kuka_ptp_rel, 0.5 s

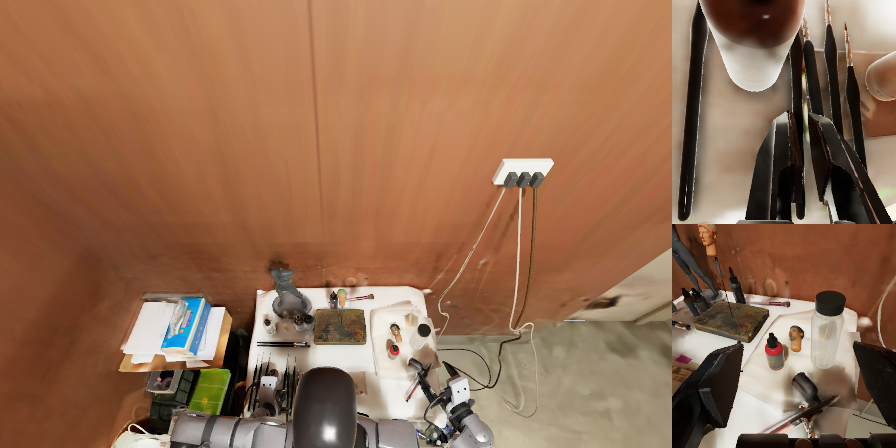R joints 15 -15 -70 -38 23 47 79, 171 -281 184, 90 37 -25, 37 -93 -6, 80. L joints -23 92 -100 -40 -72 -34 37, 146 169 12, 62 -21 -76, -6 -97 22, 10. Camera -54 -10 1087, 65 1 -76, 1 -100 0

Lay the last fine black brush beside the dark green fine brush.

L: PTP_REL {A1 -0.92, A2 7.02, A3 -0.08, A4 -5.92, A5 -0.99, A6 1.47, A7 -1.56}
L: GRIP(8.8)
